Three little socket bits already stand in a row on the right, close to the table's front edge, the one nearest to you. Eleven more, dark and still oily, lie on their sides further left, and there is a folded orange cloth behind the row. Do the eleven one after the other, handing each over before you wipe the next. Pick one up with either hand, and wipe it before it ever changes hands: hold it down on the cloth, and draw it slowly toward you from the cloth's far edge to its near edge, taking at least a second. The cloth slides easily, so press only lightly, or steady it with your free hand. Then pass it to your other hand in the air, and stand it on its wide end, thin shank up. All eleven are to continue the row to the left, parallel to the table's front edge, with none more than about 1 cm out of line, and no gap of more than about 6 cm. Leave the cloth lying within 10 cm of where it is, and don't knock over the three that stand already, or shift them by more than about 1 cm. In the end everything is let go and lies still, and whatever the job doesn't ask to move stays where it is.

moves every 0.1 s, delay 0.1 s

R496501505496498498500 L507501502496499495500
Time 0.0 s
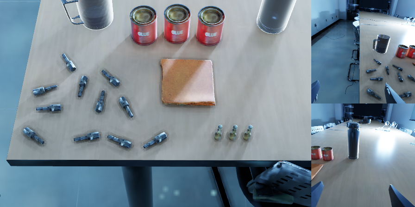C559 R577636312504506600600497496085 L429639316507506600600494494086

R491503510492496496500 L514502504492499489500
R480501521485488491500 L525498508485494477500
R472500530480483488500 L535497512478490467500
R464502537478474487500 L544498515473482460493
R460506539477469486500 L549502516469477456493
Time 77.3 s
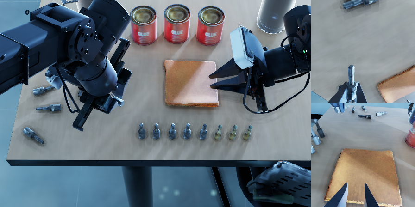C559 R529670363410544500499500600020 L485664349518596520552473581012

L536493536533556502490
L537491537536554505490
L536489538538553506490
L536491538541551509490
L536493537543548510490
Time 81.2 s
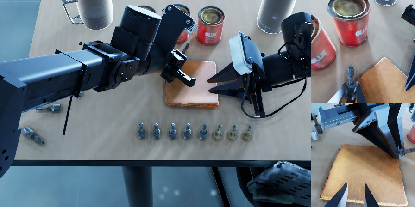C559 R529674363409542500499499600020 L515672380556563554570498429012

R502508500500500497500 L500507490496504502490
R502508500500500497500 L500506486494505502490
R502508500500501497500 L499507480493507503490
R502508500499501497500 L498507478492508503490
R502508500499500496500 L499507477492509503490
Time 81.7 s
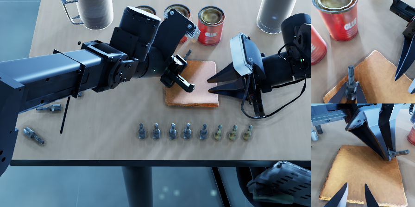C559 R529674363408540500499498600020 L516672375559565547565496424012

R502508500499500495500 L499507477492509503490
R502508500500500496500 L498507477492509503490
R502507500500501497500 L498506477492508502490
R502507500500501497500 L498506477492508502490
R502507500500500496500 L498506477492509502490
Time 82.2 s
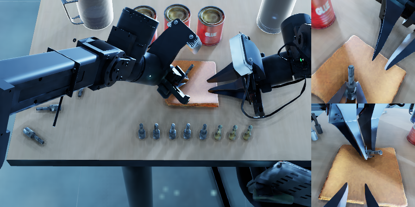C559 R529674363408540500499498600020 L516672366563570533555489417012

R502507500499500496500 L498506477492509502490
R502507500499500496500 L499506477492509501490
R502506500 L498506478492508501490
R502506500 L498505479493508501490
R502506500 L498505483494506501490
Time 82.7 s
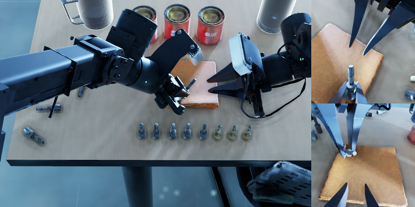C559 R529674363409541500499498600020 L517672358566573518544482412012

R502506500 L498504487495505501490
R502502500 L498495491497503500490
R502497500 L498486494499502500490
R501481498 L500474498508502497490
R501465497498501498500 L502468501515503494490
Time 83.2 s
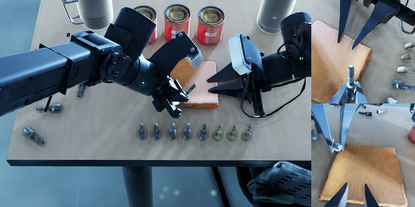C559 R529674363410543499499498600020 L516669354568572513539480410012

R496448492496502502500 L503472505522503493490
R489433490495503508500 L504479507525503493490
R486437488494504510500 L503488507521502495490
R485448485492504510500 L503490507516501496490
R487460488493502510500 L501494505509500498490
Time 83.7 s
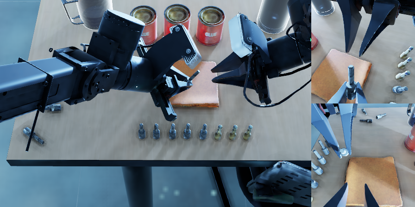C559 R528660359414551501505507600020 L517658355576558530533505406012

R489465492496501510500 L501498503504500499490
R491471495498500509500
R492474497500499509500 L499502501
R493476498501499509500 L499503500
R493477498501498509500 L499503500
